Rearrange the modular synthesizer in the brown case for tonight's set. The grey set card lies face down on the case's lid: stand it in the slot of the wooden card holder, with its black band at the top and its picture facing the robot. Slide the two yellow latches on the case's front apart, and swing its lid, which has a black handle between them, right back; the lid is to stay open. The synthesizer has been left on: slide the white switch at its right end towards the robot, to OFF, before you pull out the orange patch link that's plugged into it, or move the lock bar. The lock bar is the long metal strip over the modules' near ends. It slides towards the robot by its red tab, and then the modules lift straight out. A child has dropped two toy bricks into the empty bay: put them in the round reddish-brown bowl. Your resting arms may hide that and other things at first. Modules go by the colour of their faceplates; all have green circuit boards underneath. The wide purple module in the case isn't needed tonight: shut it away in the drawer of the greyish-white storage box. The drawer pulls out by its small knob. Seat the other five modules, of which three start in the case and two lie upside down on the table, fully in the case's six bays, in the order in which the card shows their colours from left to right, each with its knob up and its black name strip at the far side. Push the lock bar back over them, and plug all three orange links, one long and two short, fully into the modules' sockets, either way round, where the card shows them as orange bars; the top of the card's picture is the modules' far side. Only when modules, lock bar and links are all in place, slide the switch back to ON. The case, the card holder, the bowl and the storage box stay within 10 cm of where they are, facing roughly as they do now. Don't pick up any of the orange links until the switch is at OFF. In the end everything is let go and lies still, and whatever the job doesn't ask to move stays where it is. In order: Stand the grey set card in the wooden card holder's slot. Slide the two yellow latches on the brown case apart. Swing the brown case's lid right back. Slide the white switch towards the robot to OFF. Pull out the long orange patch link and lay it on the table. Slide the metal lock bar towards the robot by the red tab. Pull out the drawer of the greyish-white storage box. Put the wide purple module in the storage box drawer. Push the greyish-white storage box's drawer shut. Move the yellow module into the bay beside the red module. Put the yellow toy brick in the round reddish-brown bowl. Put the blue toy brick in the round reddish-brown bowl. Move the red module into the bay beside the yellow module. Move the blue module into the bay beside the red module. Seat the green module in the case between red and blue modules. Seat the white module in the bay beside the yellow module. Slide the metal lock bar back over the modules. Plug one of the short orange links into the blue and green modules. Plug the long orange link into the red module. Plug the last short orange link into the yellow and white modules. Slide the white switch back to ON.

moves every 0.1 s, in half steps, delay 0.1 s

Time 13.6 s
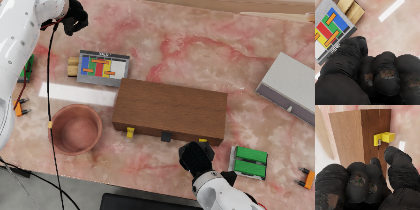C568 R527718300522594528558510419022e594659206 L433700389505593465515534593000e409643295

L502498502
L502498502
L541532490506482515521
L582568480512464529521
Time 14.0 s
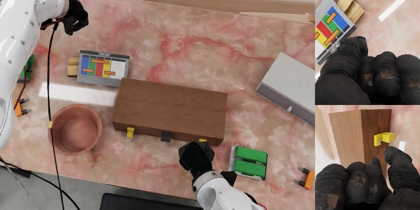C568 R527718300522594528558510419022e594659206 L433701390502595468505532595005e412646295

L616592463511464531534
L612592463511464531523
L569556476505480518510
L526522486
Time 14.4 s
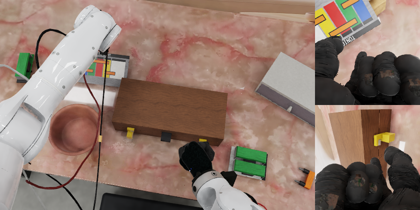C568 R527718300522594528558510419022e594659206 L452715385491596475479523595038e423652294

L492502499
L496498501
hold
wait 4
L497522505
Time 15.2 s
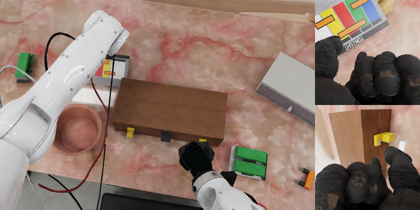C568 R527718300522594528558510419022e594659206 L453717384490596474478523595038e427653294

L493544507498500500500
L495554507
L500548512
L502532500500500500496
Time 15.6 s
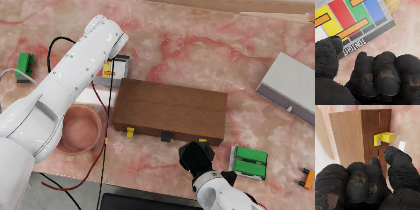C568 R527718300522594528558510419022e594659206 L452726387490596474478524595038e430653294

L500518486
L499516480
L499516478
L499508482498504498500
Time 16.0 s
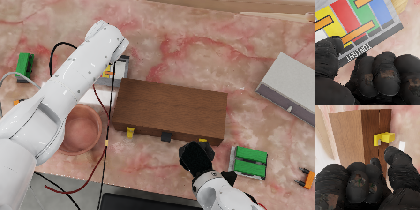C568 R527718300522594528558510419022e594659206 L452728384491596474477523595038e430654294

L498500486498508498500
L496488486497512496500
L497482482497514496500
L495480481497514496495
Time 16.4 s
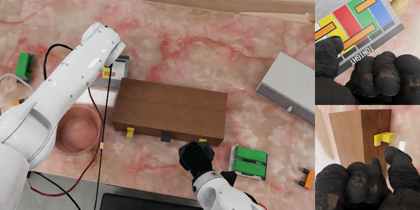C568 R527718300522594528558510419022e594659206 L452727382490596473484525595038e425656291

L497480478495516495495
L495480477495516495500
L493482477497516494500
L496492484499508496500
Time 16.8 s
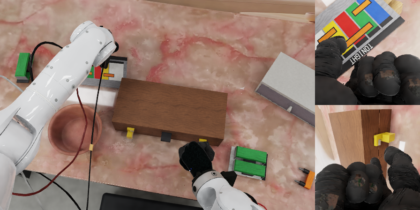C568 R527718300522594528558510419022e594659206 L451722378491595472496528596032e417657289

L497500492
L501504496
hold
hold
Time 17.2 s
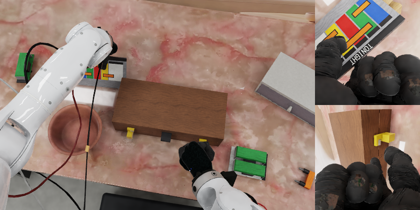C568 R527718300522594528558510419022e594659206 L450721376491596472498528596032e414657287

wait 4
L501494490498504498500
L501486480497508496500
L496484474497508496495
L496488472497508496495
L496492474499508496500
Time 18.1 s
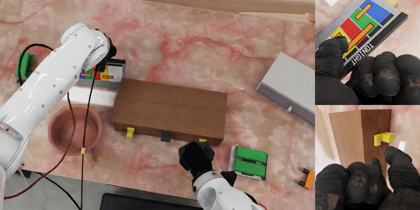C568 R527718300522594528558510419022e594659206 L450719372492595470503530595028e410658285

L496494476499508496500
L498498484497506496500
L501500492
L501502492500504498500
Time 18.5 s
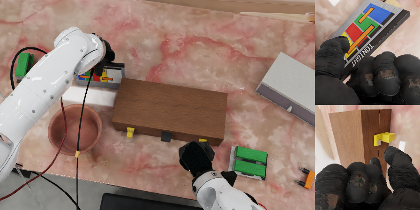C568 R527718300522594528558510419022e594659206 L450718368493595469508531595026e406659283

L504504497500502500486
L505508505500500500486
L509506507
L509504507500502500496
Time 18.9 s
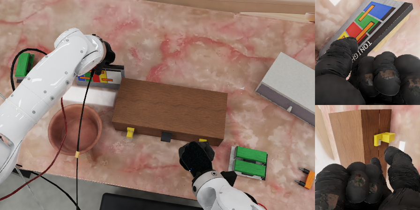C568 R527718300522594528558510419022e594659206 L450720368494595469509531595011e406659282

L509506509
L507504505500502500496
L504502501
L504500499
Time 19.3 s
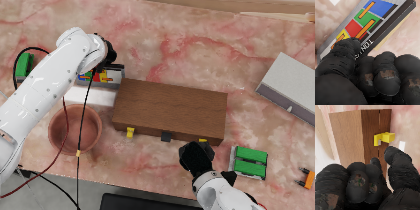C568 R527718300522594528558510419022e594659206 L451720369494595469509531595005e407659283

L504500499
L504500499
L504500499
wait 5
L497480507
L492458515
L481446525502496502499
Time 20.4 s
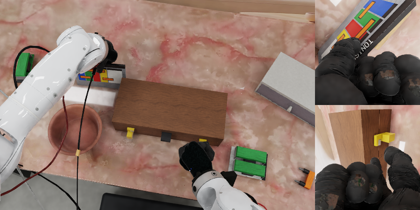C568 R527718300522594528558510419022e594659206 L451717370493595468511532594005e408658284

L472448528502492502499
L470458529498492500499
L468464533498494500499
L468474541500494500499
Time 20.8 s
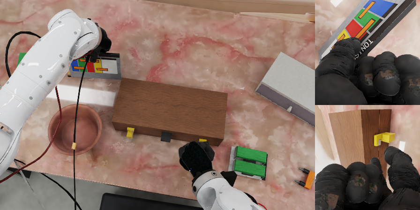C568 R527718300522594528558510419022e594659206 L447710374494594467507533594005e408654287

L466482545500494500499
L466490545
L472494541500496502499
L477496534498496502499
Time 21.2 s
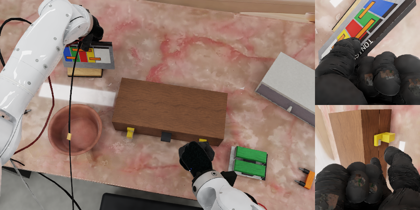C568 R527718300522594528558510419022e594659206 L441708382495594466505534594005e410650292

L487496520
L487496518
L487498518500498500499
L486498516
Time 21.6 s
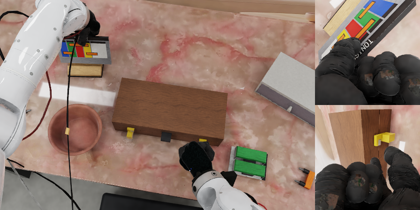C568 R527718300522594528558510419022e594659206 L438708387495594465504535594005e413647295

L488498516
L490498514
L490496514500496502499
L488498516
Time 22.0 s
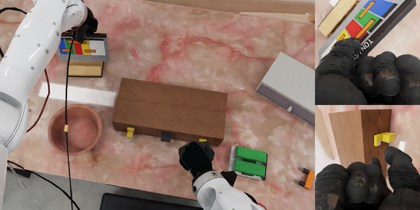C568 R527718300522594528558510419022e594659206 L436708389495593465502535593005e415645297

L492498511
L495496505
L496498503
hold
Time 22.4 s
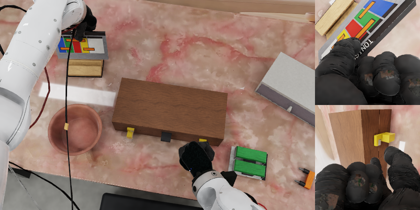C568 R527718300522594528558510419022e594659206 L436708391495594465502535594005e416644298

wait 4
L500504498500500498499
L499510496497502496499
L497516494
L497514494
L499514494
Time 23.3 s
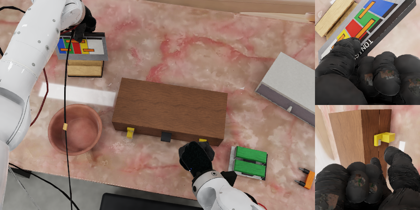C568 R527718300522594528558510419022e594659206 L435709390496593464503536593005e416644297

L499516494
L499514494
L499516492
L499516492
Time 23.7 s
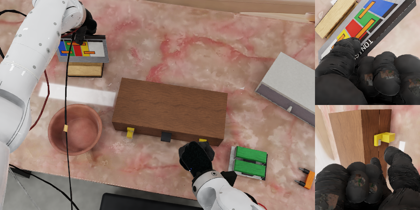C568 R527718300522594528558510419022e594659206 L436712389496593464503536593005e416645297

L497516494
L497516494
L499516492
L499516492
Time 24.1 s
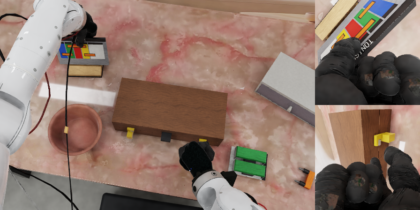C568 R527718300522594528558510419022e594659206 L436715388496593464503536593005e416646296

L499516494
L497516494
L497516492
L499516492
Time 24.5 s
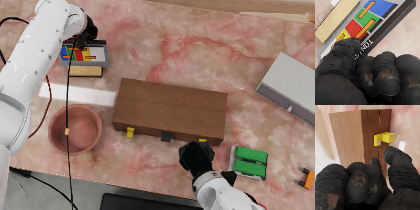C568 R527718300522594528558510419022e594659206 L436717388496593464503536593005e416647295

L499516492
L499516494
L497510496
L497506496
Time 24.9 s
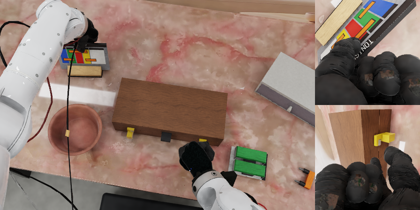C568 R527718300522594528558510419022e594659206 L435719387496593464503536593005e416648295

L499504496
L499504496
L499504496
L497504496
L497504496
L499504496
L499504496
L500500500
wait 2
